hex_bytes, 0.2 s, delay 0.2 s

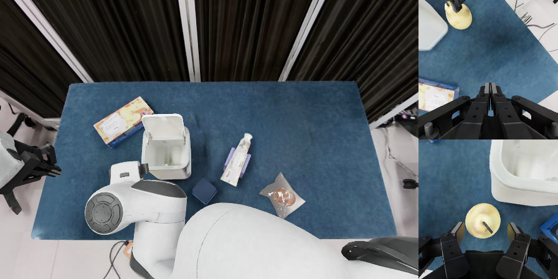R -196 743 130, -5 96 28, 99 0 16, 62. L -417 630 164, 17 98 1, -64 12 -76, 1. Camera 864, 0 93 37, 100 0 0

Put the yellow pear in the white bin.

803800815800800800462800800800800800800FFD
